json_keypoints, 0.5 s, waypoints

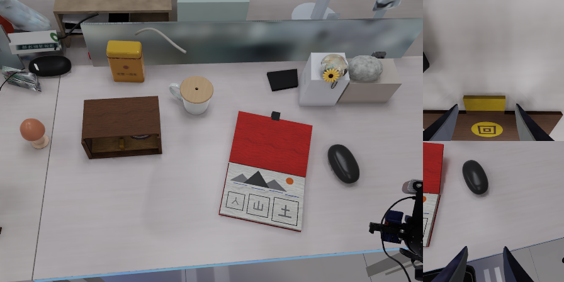R 233 -430 170, 63 -14 -77, -21 -98 0, 39. L 322 516 16, -16 2 -99, -5 -100 -1, 64. Camera 30 15 865, 49 -9 -86, -7 -100 7
{"right": {"points": [157.7, -413.4, 261.8, 239.4, -401.1, 169.8, 226.8, -459.0, 170.0]}, "left": {"points": [342.0, 513.7, 134.1, 320.5, 474.1, 15.2, 324.4, 558.0, 16.2]}}

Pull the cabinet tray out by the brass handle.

{"right": {"points": [157.8, -413.2, 261.6, 239.6, -400.7, 169.6, 226.8, -459.4, 169.9]}, "left": {"points": [343.9, 508.5, 145.4, 322.3, 468.9, 26.9, 326.0, 550.6, 27.2]}}
